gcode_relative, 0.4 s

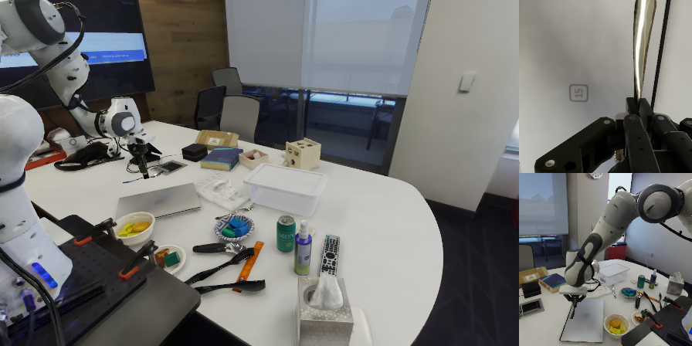R 518 349 128, 3 0 -100, 58 82 2, 8. Camera -61 -624 649, 75 48 -46, 52 -85 -2

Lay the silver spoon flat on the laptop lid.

G91 G1 X2.9 Y10.5 Z-41.9 A-0.1 B0.1 C-0.3 S0.0
